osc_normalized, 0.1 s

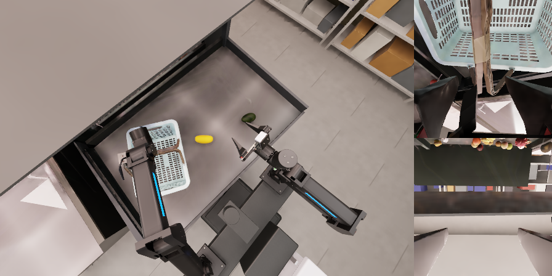R 245 -247 467, 100 0 -7, 0 100 -1, 84. L 494 91 366, 34 21 -92, -80 58 -16, 65. Camera 230 -29 1079, 16 -17 -97, -74 -68 0

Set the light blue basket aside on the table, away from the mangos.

[0.000, 0.000, 0.000, 0.000, 0.000, 0.000, -1.00, 0.005, -0.007, -0.009, -0.004, 0.006, 0.007, -0.52]
